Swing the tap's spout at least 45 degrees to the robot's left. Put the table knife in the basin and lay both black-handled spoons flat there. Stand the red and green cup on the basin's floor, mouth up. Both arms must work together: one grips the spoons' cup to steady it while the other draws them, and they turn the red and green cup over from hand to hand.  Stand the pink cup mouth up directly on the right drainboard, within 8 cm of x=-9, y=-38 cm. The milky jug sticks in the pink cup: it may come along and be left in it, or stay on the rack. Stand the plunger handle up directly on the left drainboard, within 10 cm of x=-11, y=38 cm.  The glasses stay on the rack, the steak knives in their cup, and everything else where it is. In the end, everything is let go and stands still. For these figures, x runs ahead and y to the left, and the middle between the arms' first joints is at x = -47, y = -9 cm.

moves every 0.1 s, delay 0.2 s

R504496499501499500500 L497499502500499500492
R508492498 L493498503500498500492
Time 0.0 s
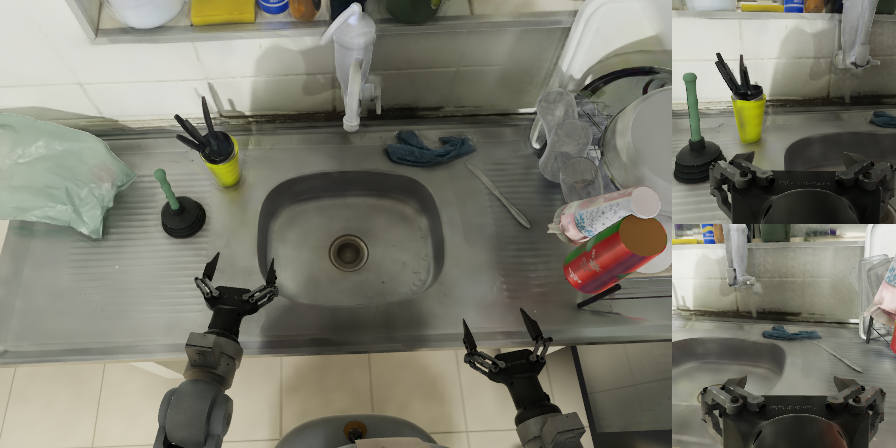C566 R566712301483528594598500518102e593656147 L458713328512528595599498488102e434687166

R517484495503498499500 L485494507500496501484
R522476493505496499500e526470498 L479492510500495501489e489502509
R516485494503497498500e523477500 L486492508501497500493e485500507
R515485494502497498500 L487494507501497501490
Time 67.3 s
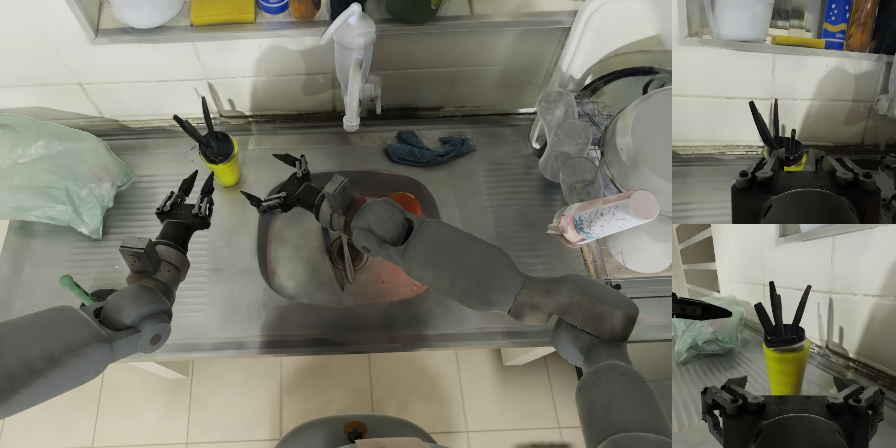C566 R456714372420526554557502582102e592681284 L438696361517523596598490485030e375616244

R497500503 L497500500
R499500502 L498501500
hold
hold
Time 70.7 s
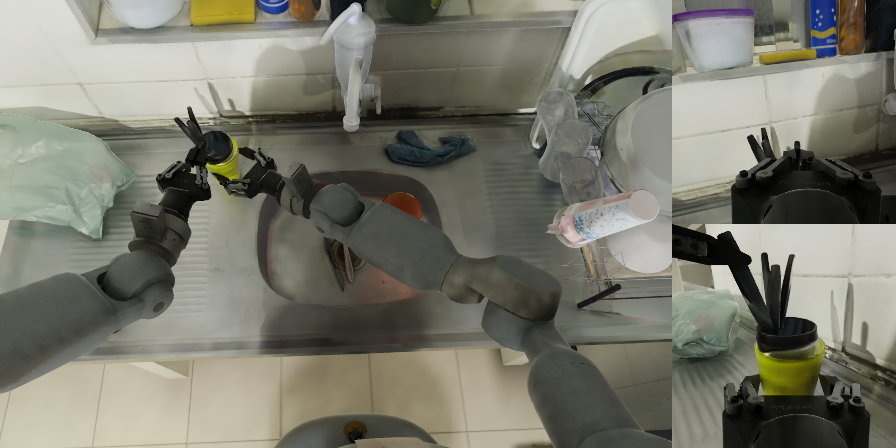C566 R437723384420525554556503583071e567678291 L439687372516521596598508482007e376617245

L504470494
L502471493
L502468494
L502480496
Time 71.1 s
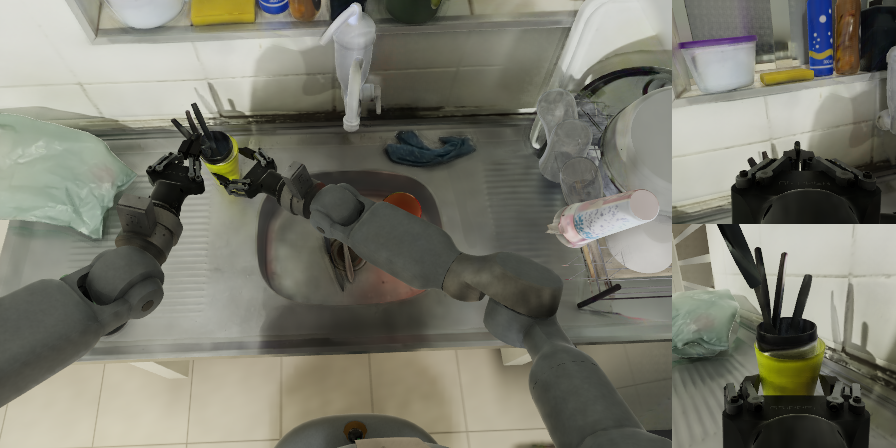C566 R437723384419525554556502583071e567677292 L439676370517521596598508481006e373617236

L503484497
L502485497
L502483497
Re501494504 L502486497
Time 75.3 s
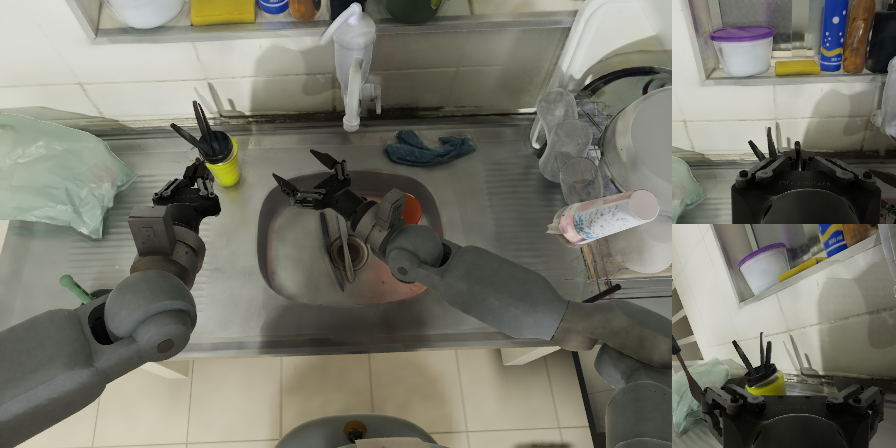C566 R478699370427502568565534568102e609683272 L448669349499543590600500501006e373615235

R525483497498506512500 L516528502488500500494
R524482496498506512500 L515528502488499500494
R525481496498506513500 L516531502488499500494
R525482497498506512500 L516530502488500501494
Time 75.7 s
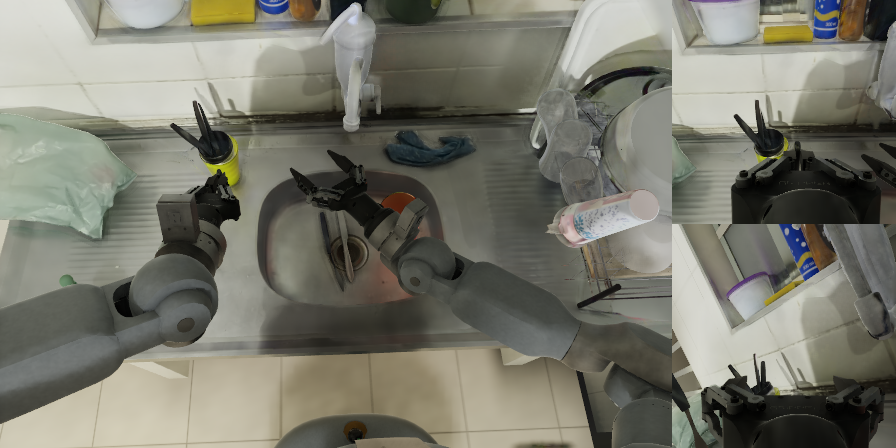C566 R487694369432494573563546562102e613686265 L453680349499557582600500502006e377610246

R524482497498505512500 L515530502488500501494
R525481497498505512500 L516530503488500500494
R525482497498506512500e504508479 L516531503488500500494
R524482496498506512500e502509477 L514531503488499500494
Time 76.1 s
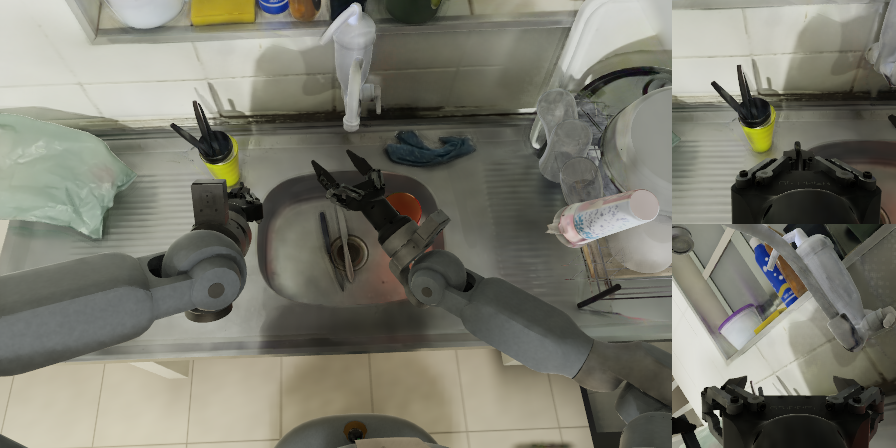C566 R497688369440486579559558555102e616688258 L461693349499571571600500502006e384605261

R524481496497506513500 L513533504489499500494
R525480496498506513500 L513533504489499500494
R525481496498506512500 L511534504490499500494
R525483496498505512500 L510533506491499500494
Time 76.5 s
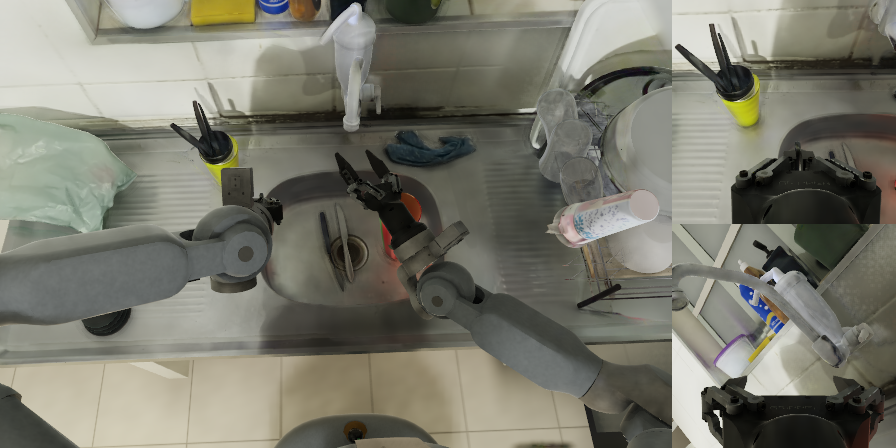C566 R509682367452480585552571547102e617691249 L468708349499582557600500503006e393605274

R525481497498505512500e496511475 L509536504490498500494
R516487498499504507500e492512479 L505522504494498500494
R516486497499504508500 L504522504495499500494
R522484496499505510500 L507530503494499500494
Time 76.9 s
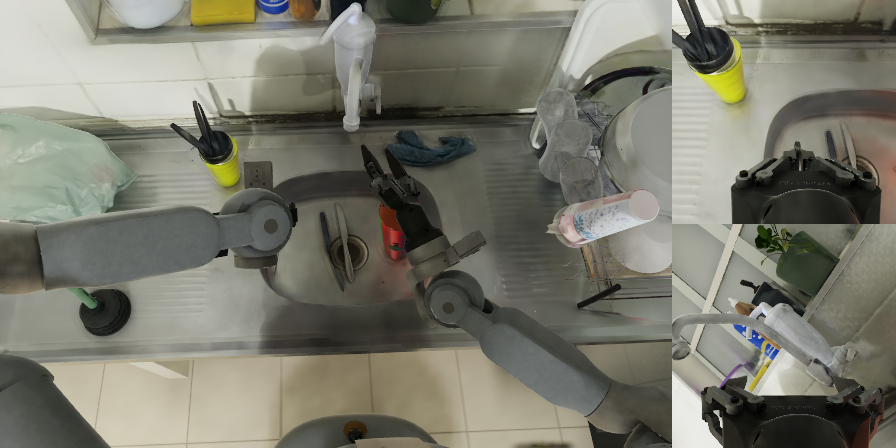C566 R517678366460477589545579541102e618693242 L471719350498588547600500505006e400609282

R525482495499505511500 L508535503493498500494
R526484490500505509500e495508471 L505534506494497501494
R528484486501505507500e495508464 L503535510494497503494
R521489489500503505500 L502526507496498503494
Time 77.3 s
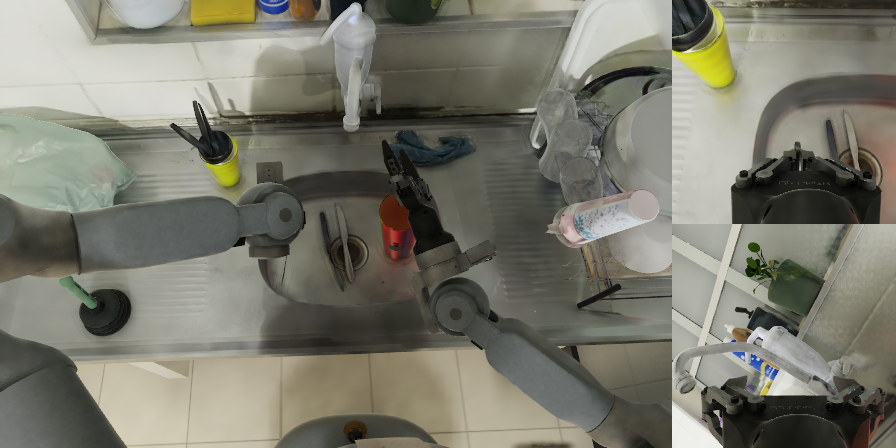C566 R525674364468474591539584538102e617694236 L474730351497592540600500507006e405612288

R520489484502502502500 L500523511497496506494
R524489478503502501500e509495468 L498529511497494509494
R518494483e501499470 L499524506497496507493
R519494482502501500500 L495524508497497508493
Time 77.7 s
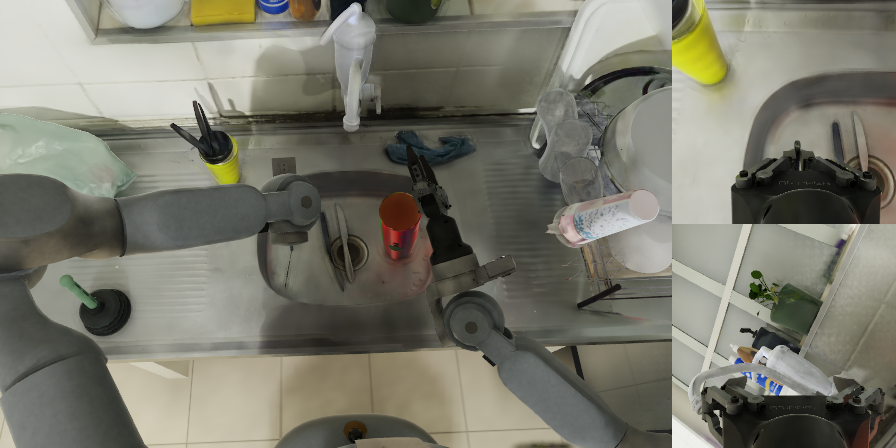C566 R533671357472472592537585537102e619694225 L475740357488592536599508512007e415618295

R522490477504501499500 L495527515497497512493
R518494482503501499500e505493474 L498523511498498509493
R517494482503501499500e501495470 L495524510498499509493
R523492477503501499500 L493529511498500511493
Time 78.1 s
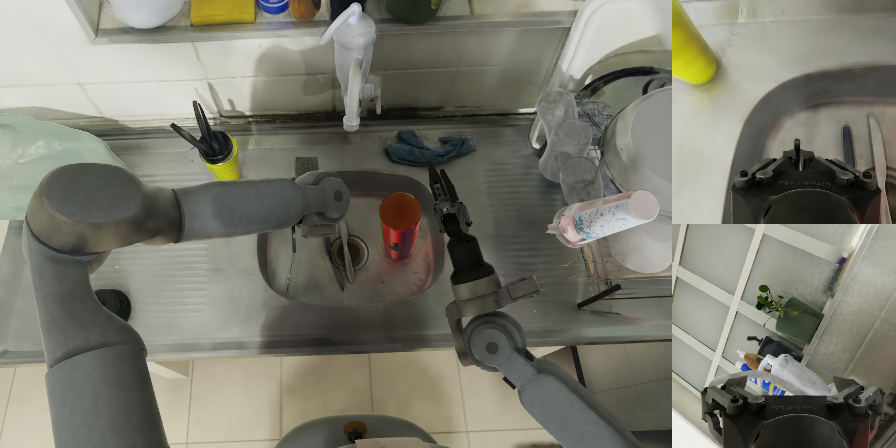C566 R540670350472470591538584539102e623691214 L475749360476592533597520515007e429625301

R518493482 L498524507498501508493
R518493482503501499500e503490474 L495520506499502507493
R522491477504501499500e500488466 L495521508499503508493
R519496483502502499500 L499518503499502506494
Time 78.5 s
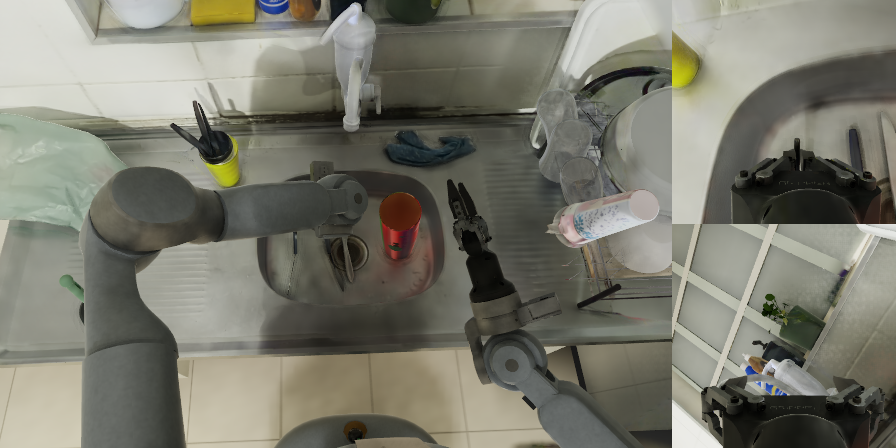C566 R547668342471467590540582542102e625686204 L473757364466589531594531513007e439632304

R519494482503502499500 L497512503499501504493e510516499
R522491476504501499500 L497508504500501504494e507513499
R517495482e497489473 L500508501
R517495482503501498500e492491470 L501503499499500501519
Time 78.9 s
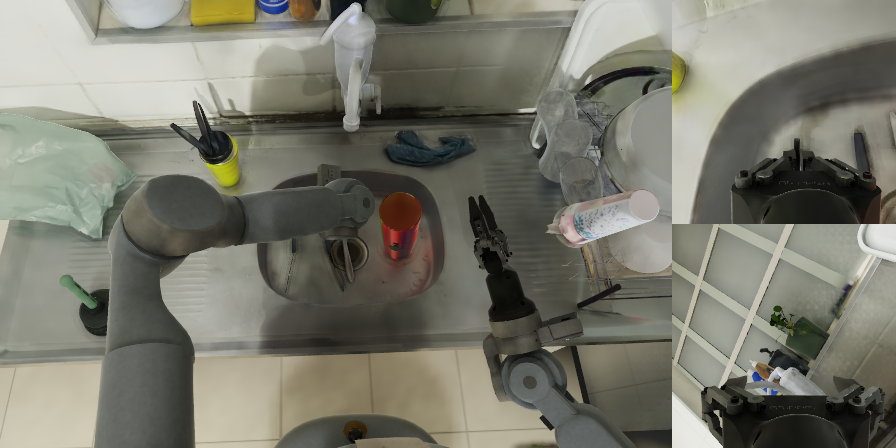C566 R555667333473464589541579544102e626681193 L473763366461587531592538510007e444636305

R524492477504502499500 L499500499499500501519
R519495483 L501499499500500500516
R518494482502501499500e495486475 L502499499500500500505
R522492477504501499500e490484469 L501499500
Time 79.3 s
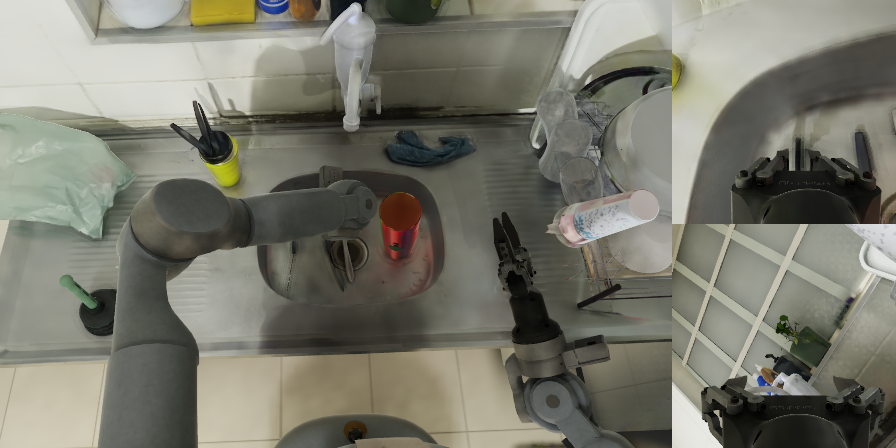C566 R562666326472463589543577546102e626674183 L473763365460586531592539510024e446638305

R519496483503502499500 L500499500
R519496483502502498500 L503495498
R523494477503502498500 L505490496
R517495482502501498500e489487478 L505492497
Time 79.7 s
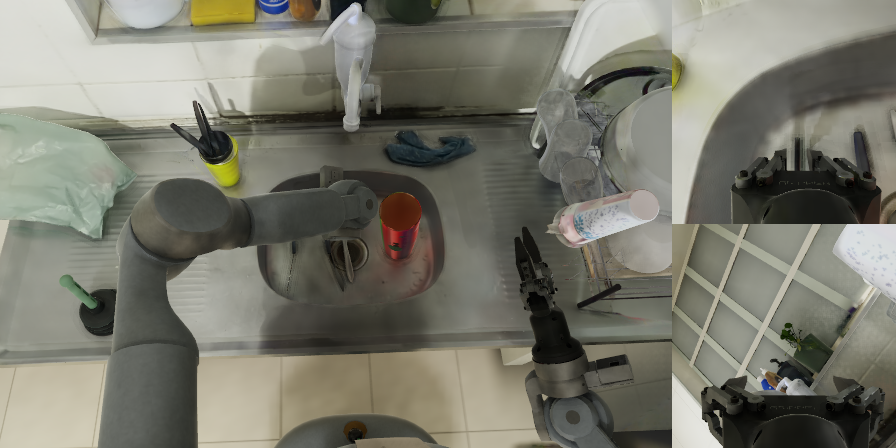C566 R569665318472460587545575549102e624668174 L473763365460586531592539510024e445637305

R517495483502501498500e485490477 L506485495500501499500
R524492477504502499500 L508477491
R518496483503501499500 L509480494
R516499487502501498500 L509479491502502498507
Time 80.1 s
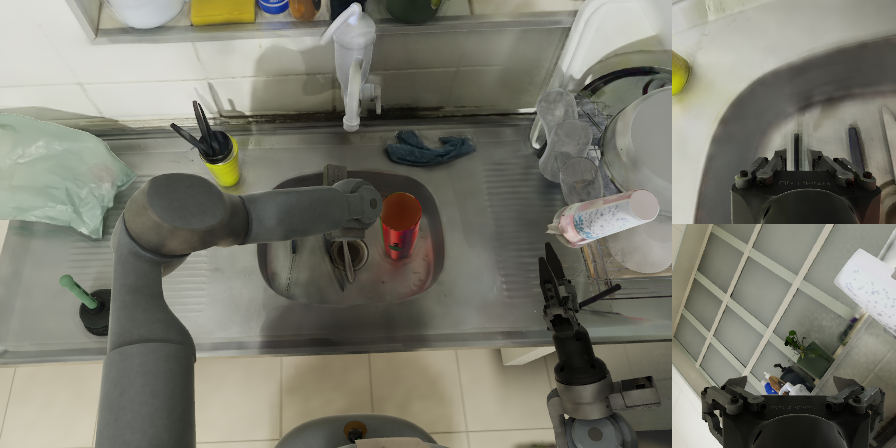C566 R576662309472457586547572551102e622662167 L476756363461587531592538509024e444633305

R517496486502501497500 L507473488504503497507
R518498486502502497500 L508469489504504497505
R516499490502502496500e491494489 L508469488505506495506
R515501494501502494500e492496491 L506467487507507494505
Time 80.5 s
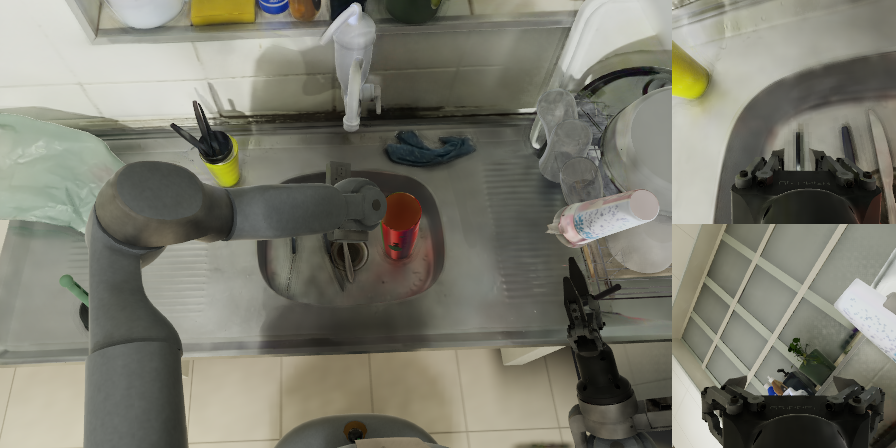C566 R582662304471456585549569553102e621656162 L479746360465586536593535508031e437625304

R515501496501503493500 L505466486507507494500
R513502499501503493500 L507467484506508493506
R512502502501502492500 L504466485507508493506
R512503504501502491500 L503466486508508493500e471474483
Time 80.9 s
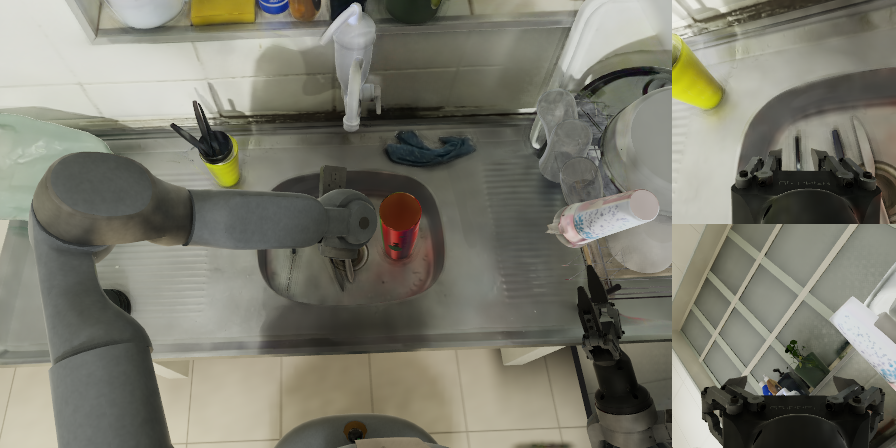C566 R587664302470458586556565552102e619654159 L481732357476584548597526503037e427616301

R508501503501502494500 L504482488504505496500e485484490
R507502503501502495500 L502481489504505496505
R509502504501502493500 L502472489506506494505
R512503505501502491500e498503500 L502465487507507493500
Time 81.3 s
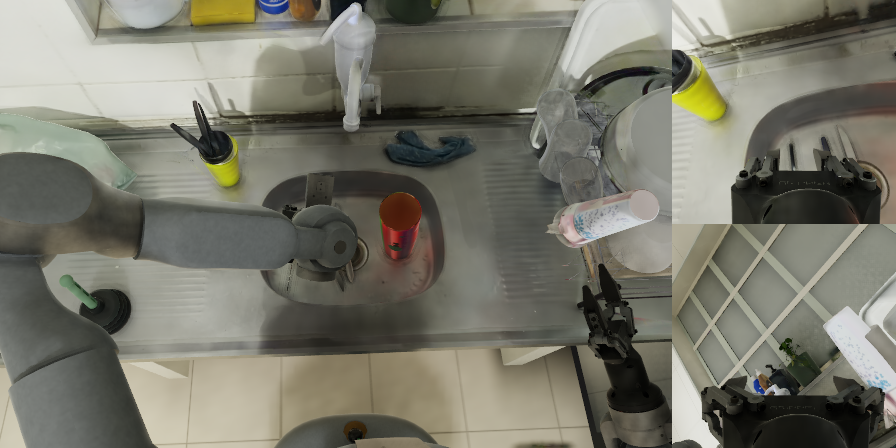C566 R590665303468460586563559551102e620653160 L482721353487581557598518497042e417608295

R507500503501502494500e495505498 L503481490504505496500
R509500504501502494496 L502481489504505496505
R509501505501502492500 L502473489507506494505
R512502506501503491500 L502465487508507493500
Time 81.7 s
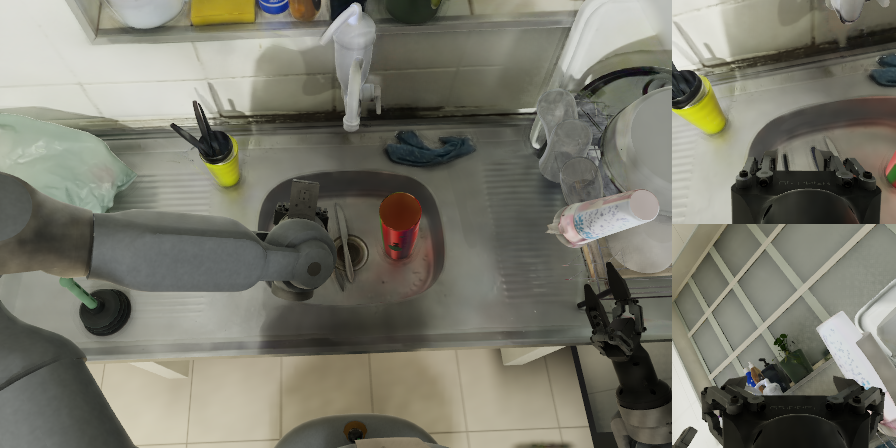C566 R593667305466463587569553549101e620654160 L483710350498576564599511490047e407604288

R507500503501502495500 L502482489504504496500
R507501503501501494500e496505499 L503480491504505496500
R509502504501502492500e496506499 L503472492507507495500
R513501505501503492500 L503468490508507494500
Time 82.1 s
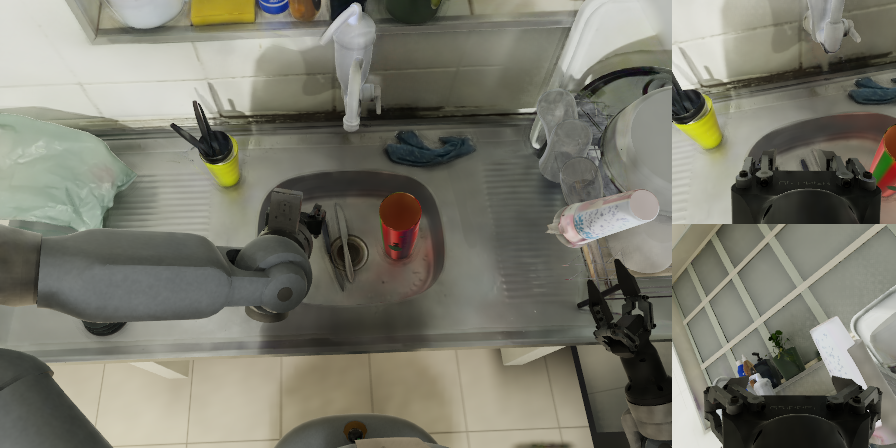C566 R595669306464467587575546548098e621654160 L484699347509570571598504483050e398601278

R513502505501503491500 L505470489509507494508
R513503506501503489500 L506467491510508494508
R511503505501502491500 L505473493508507495506
R511503505501502491500e497507501 L506473495509507495506
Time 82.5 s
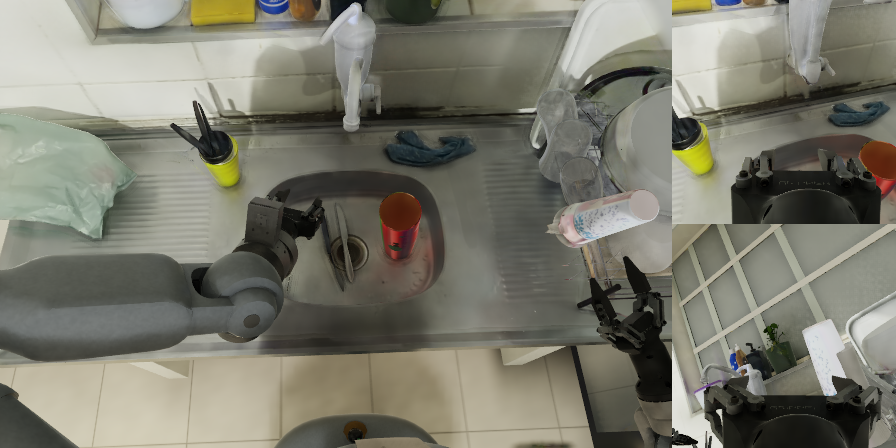C566 R600671308463471588582535545098e620655161 L486685345523558579596499473056e389601267

R513504506501503490500e495508500 L508469496511508495505
R513500505502503492500 L505476496508506496500
R512501505501502492495 L506476496508506496505
R513503506501503490495 L507470497511508495505
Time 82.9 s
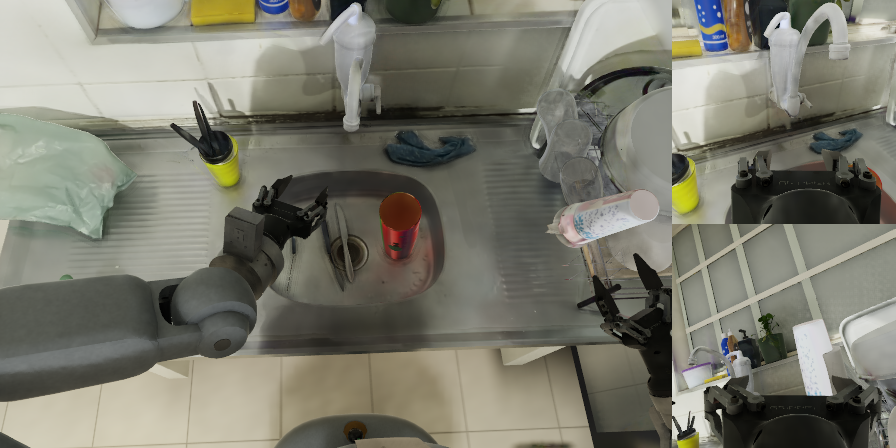C566 R604673310462475589587525543098e620656161 L489673343535545583593497463062e382604256

R511501505501503492500e497507501 L505475497509506496500
R510501505501502492500e495508501 L504477497508505496505
R511500505502502491500 L507473497509507496500
R512500505502502492500 L504475498508506496500
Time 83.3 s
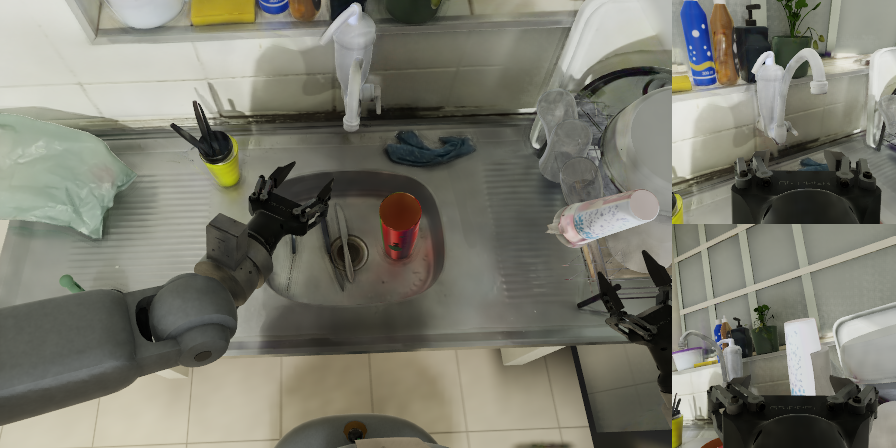C566 R607676312462480590590514541094e621657162 L492661342545530584588498453067e377607247

R507499503501502496500 L501487500505503498500
R506499503501502496500 L501490500504502498500
R505499503501501495500 L502489499504503498500
R506498503501501496500e495508501 L501489500504503498500
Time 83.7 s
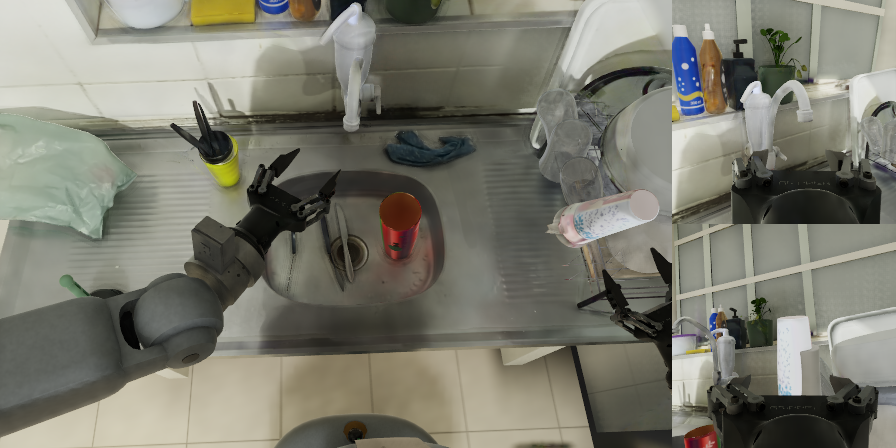C566 R611677313463483591592507539094e620658163 L494654342552520583585499447070e375610242

R505498503501501497500e494509500 L501490501504502498500
R504497502501501497500 L500493501503502498500
R503497501 L500496500
R504497501501501498500 L499497501501501499500
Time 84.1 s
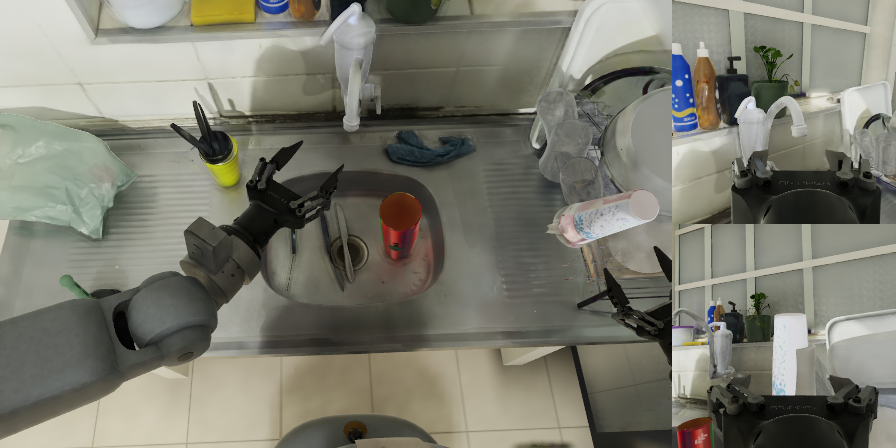C566 R612678314463485591592502538094e620660163 L495649341556514582582499443070e374611239

R503499501 L501494500502501499500
R504499502501501497500 L500493500503501499500
R503498502e496507501 L500495500
R502496501e496507500
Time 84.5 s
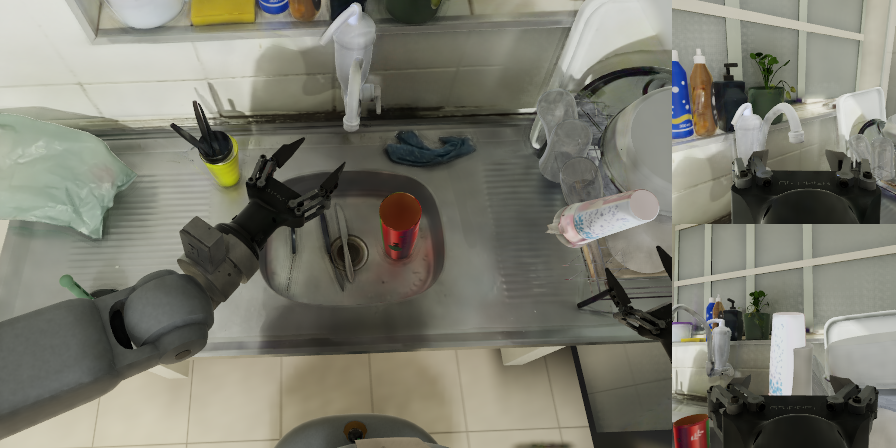C566 R613678314463486592593500537094e619660163 L496646341558511581581500442070e374612238

R501496500
R500497500
R500497500
R500497500
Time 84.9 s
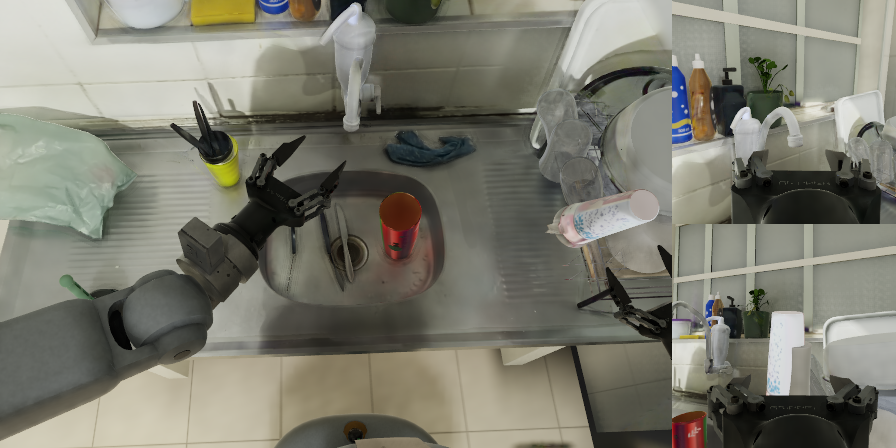C566 R614678314463486592593499537094e619661163 L496646341558510581581500442070e374612238

R500497500
R500498500
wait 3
R498499504 L502501503500500500495
R497498507 L505501506500500500495
R493498514 L510502513500500500492
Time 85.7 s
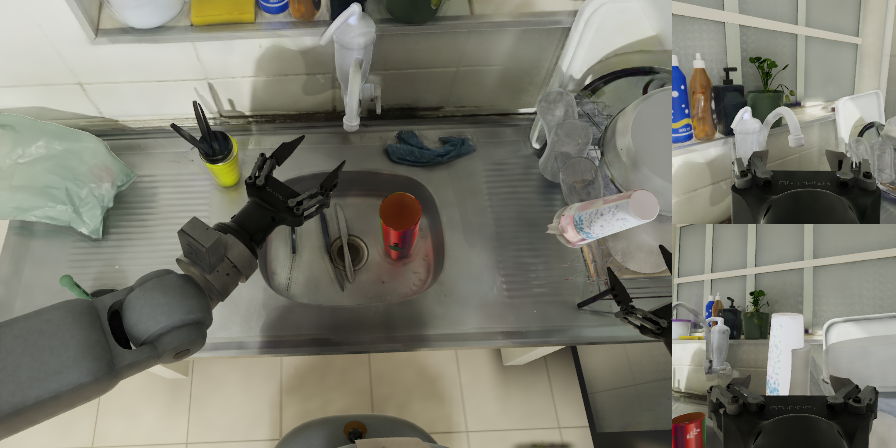C566 R614677315463485592593499537094e619662164 L496646342558510581581500442069e375611240

R491498519 L514502518500500500494
R488496525 L517503524500500501491
R487495529 L519504527500500501494
R487495527 L518503525
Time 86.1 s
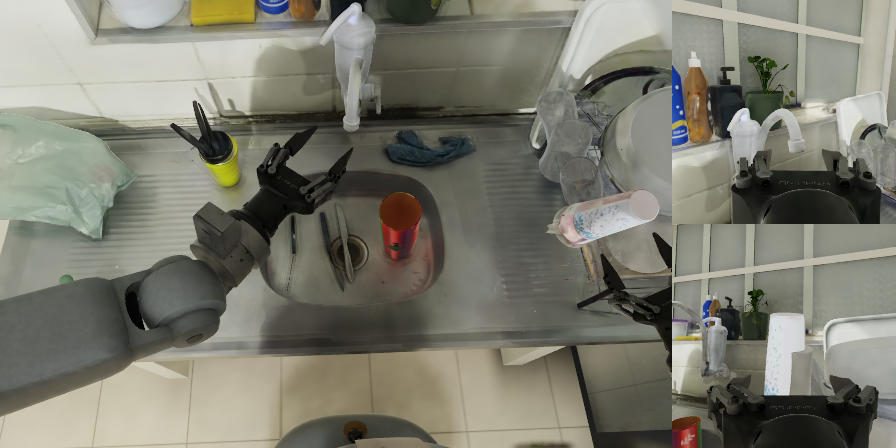C566 R611676322464485592593499536094e621664168 L501647348558511581581499442060e379606250

R488495523 L515503522
R491498516 L511502516
R493498511 L507502511
R497500506499499501492 L504502505500500500492
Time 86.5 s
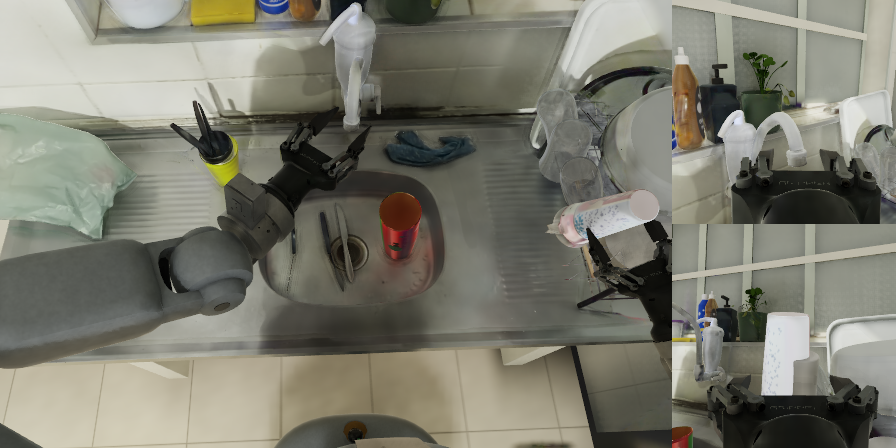C566 R607674331463485592593498537094e625667174 L507647357558511581581500442056e385602262

R499500502500499501492 L502501502500500500492
R500502500500500500484 L501501500500500500484
R501503500499500500484 L501501499500500500484
R501502500499500500484 L501501499500500500487
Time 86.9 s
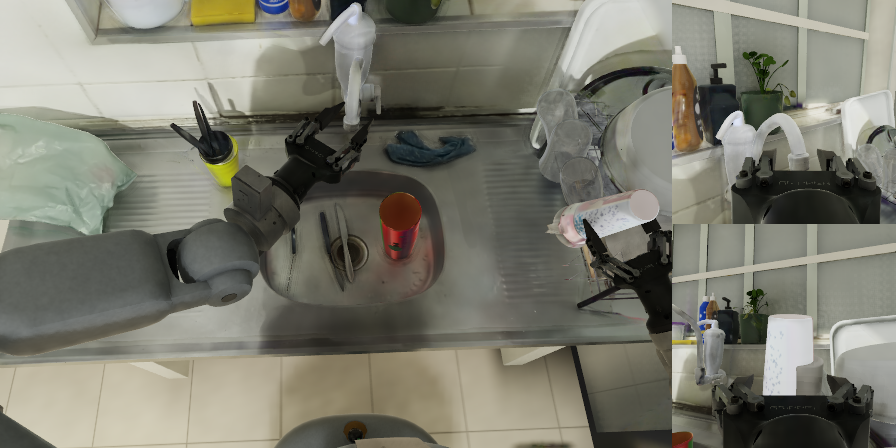C566 R606674332463485592593499538081e626668176 L508648358557511581582500442042e386602264

R500502500500500500484 L502501499500501500494
R499502500500500500484 L502501499
R497502500499500500484
R496502499499499500484
